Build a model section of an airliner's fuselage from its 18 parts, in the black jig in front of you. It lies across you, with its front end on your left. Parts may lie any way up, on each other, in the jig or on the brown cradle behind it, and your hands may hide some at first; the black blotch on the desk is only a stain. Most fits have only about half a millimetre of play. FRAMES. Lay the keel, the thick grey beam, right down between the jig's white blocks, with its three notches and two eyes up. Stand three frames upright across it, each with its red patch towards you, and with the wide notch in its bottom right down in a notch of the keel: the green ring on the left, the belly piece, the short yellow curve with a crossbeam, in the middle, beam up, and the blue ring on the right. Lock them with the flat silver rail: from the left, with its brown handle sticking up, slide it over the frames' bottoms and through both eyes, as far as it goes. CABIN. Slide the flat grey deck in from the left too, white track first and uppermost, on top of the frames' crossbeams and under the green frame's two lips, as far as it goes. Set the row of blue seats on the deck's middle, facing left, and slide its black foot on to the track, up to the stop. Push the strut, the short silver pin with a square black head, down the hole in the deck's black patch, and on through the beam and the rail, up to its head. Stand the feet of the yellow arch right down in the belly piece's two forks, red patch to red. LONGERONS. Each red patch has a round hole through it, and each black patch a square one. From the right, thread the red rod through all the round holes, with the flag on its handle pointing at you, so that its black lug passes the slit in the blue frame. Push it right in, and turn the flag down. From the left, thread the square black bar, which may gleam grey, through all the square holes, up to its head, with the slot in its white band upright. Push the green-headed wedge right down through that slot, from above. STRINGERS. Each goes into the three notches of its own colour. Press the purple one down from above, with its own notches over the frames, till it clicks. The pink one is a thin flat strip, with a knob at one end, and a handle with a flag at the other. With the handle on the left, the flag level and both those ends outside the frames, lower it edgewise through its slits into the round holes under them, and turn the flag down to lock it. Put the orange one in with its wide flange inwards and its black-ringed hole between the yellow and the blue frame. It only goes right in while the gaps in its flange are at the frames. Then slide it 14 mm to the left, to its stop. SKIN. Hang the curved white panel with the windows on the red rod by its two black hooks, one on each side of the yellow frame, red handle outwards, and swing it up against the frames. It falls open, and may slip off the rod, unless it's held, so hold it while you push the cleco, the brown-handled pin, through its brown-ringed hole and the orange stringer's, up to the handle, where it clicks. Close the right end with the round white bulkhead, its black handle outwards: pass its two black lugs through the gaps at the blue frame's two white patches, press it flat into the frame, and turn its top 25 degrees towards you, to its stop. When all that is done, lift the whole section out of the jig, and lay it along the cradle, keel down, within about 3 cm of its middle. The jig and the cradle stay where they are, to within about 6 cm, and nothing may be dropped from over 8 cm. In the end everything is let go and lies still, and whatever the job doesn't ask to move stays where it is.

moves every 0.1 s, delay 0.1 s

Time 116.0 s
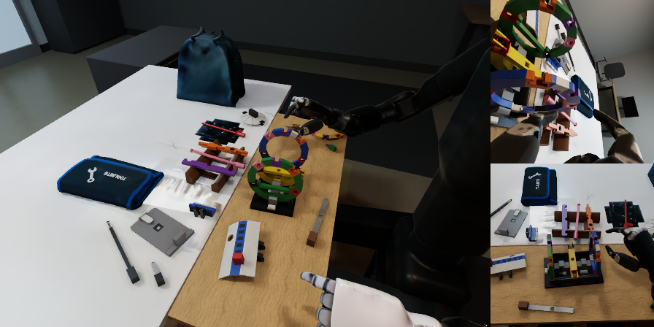C539 R529605419418527449462408513039e631616462 L523614311455559567418443496031e621610253

R526499527497504493500 L503507517499507491500
R528499530497505493500 L502508518499508491500
R528500530497506492500 L503508519499509491500
R529499529496506491500 L503508518498509491500e481505502
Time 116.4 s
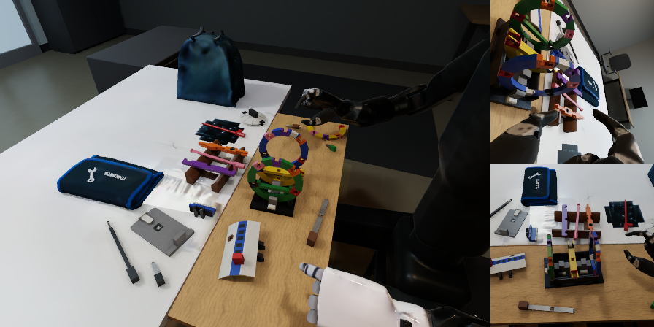C539 R538603429418531452455413521039e643612468 L525618318470565570411454505031e616611253

R528498528496505492500 L503509518498508491500e482507505
R529499529497505492500 L502507519499508491500
R529499530497505492500 L502507520499508491500
R528499529497505492500e536482508 L502508519498509491500
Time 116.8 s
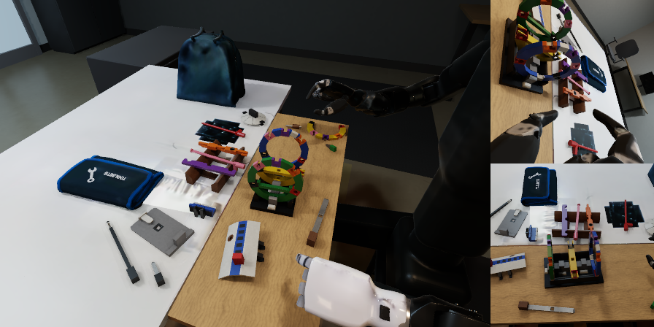C539 R548601439418535454448420530039e655606473 L527623325488569571407467516031e609613253

R528499529497505491500e536481506 L502509519498509490500e476509509
R529499529497505491500 L502511520498510489500e475511512
R525500524498505493500 L500507518499507492500
R523501523498504493500 L500508521499508490500
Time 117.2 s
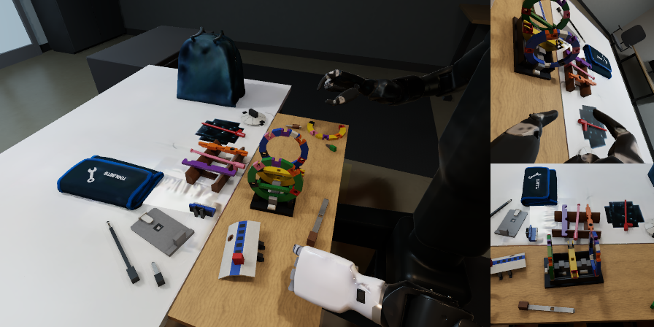C539 R558599449419541457443427537039e666598476 L528627332507572569406481528031e600614256

R522501522498504493500 L503512524499510488500
R515501516500503495500 L500508517499508492500e479509514
R508502506 L499506513499505495500e487511516
R503502502 L500507514500503496500
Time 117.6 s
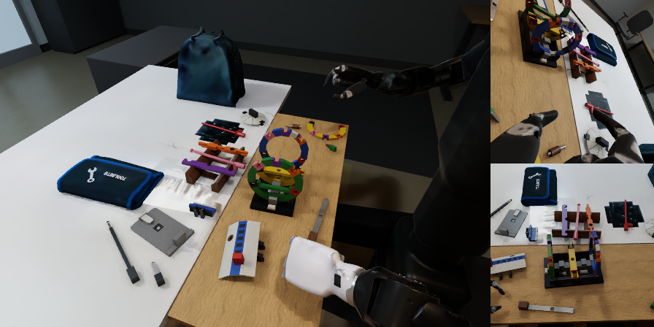C539 R563599455421545459440431541039e673592477 L530631338523571566408494538031e592616259

L503509515500504495500
L502507511500503496500
L501506508e501512515
L502506507e506514517
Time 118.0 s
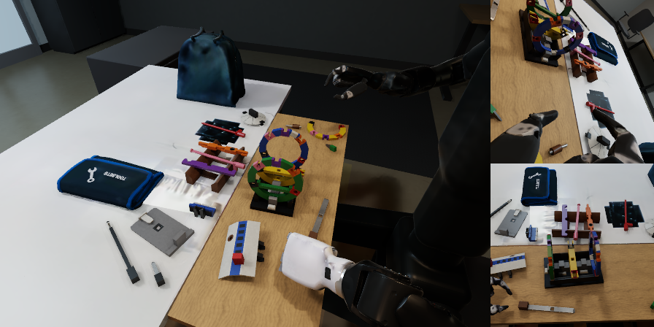C539 R563599455421545459440431541039e673592477 L531635342529571564409499542031e590619263

L503505508
L503505506
L503506505
L503507505e509513518
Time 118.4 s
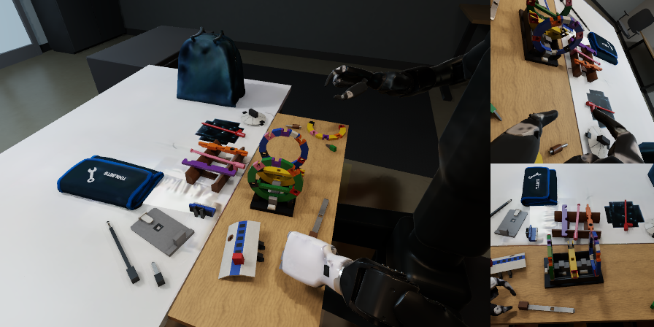C539 R563599455421545459440431541039e673592477 L532636344529570565409499542031e591623268

L502505504e509514520
L502501504
hold
hold
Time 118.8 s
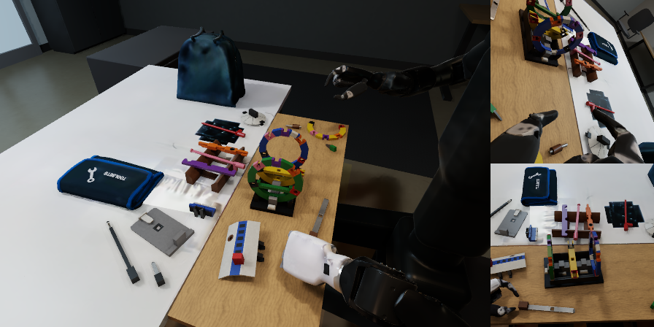C539 R563599455421545459440431541039e673592477 L532637346529570565409499542031e593626272

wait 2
L501502502
L501502504
L502503505
L503503505e507510518
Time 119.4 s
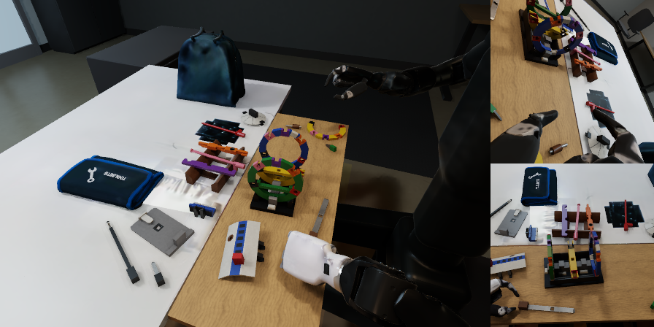C539 R563599455421545459440431541039e673592477 L532638346529570565409499542031e594627274

L503503505e508512522
L502501507
L502502506
L502504504
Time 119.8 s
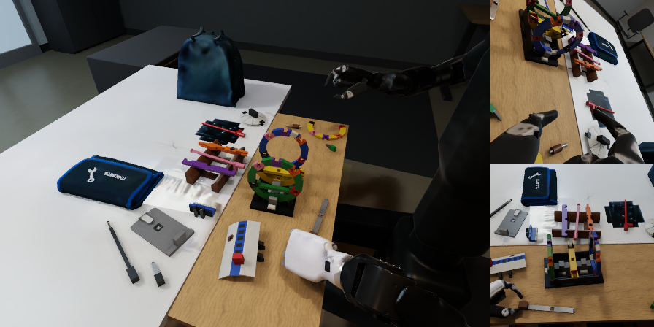C539 R563599455421545459440431541039e673592477 L533639348529570565409499542031e596630279

L502504504e505507515
L502504504e505508517
L501503505
L500505502
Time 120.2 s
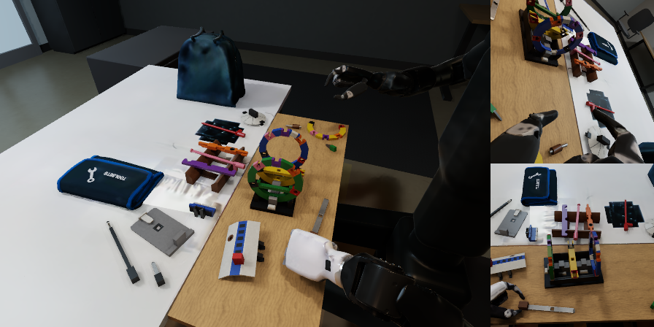C539 R563599455421545459440431541039e673592477 L534640349529570565409499542031e597631282

L499504500
L499502500
hold
hold
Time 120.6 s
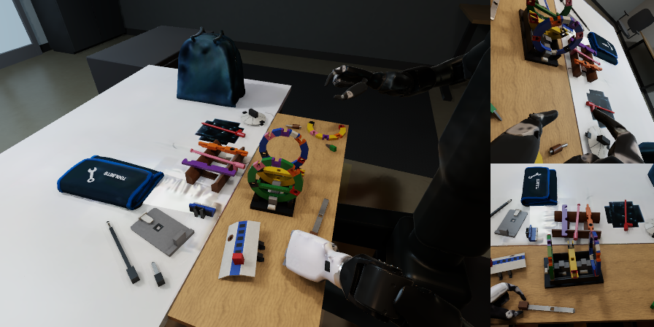C539 R563599455421545459440431541039e673592477 L535641349530570565410500543031e598632283

L499500500500500500469
L499500500500500500469
L499500500500500500488
L499500500500500500488
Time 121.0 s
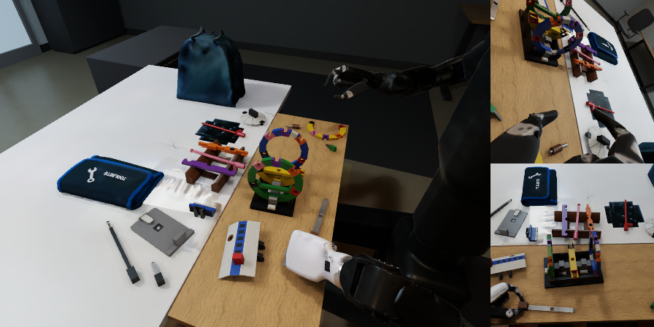C539 R563599455421545459440431541039e673592477 L534642349530570565409500542017e597632283

L500500499500500500488
L500500499
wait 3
L500487500
L500474500
L497463500501505504490
L494460499502509507490
L490468495503513508490
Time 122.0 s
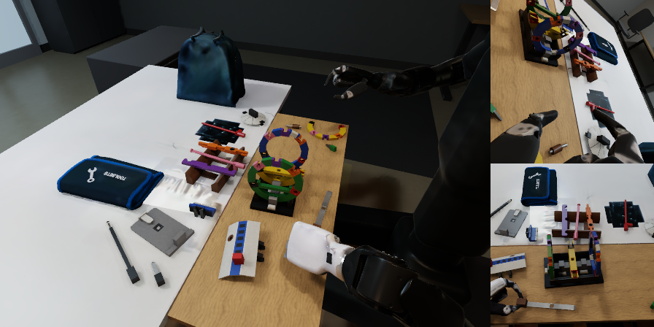C539 R563599455421545459440431541039e673592477 L535633350532569565411499545017e593630282

L488476494504516509490
L486484492503517508490
L485486491503517508490e467475474
L484485491503517507490e464471473
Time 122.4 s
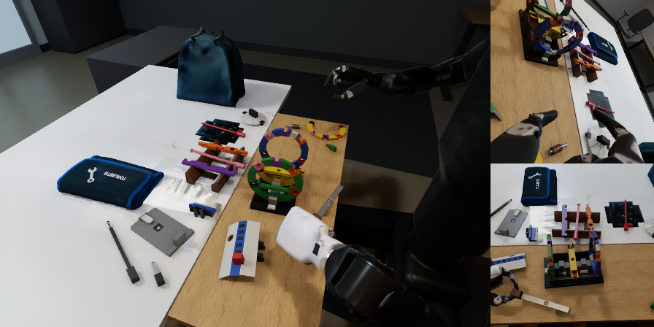C539 R563599455421545459440431541039e673592477 L532623349539568562424485564017e582626277

L483487488501518505490
L481486489502518503490
L479484491502518502490e454466491
L473484489500517497490e449459492
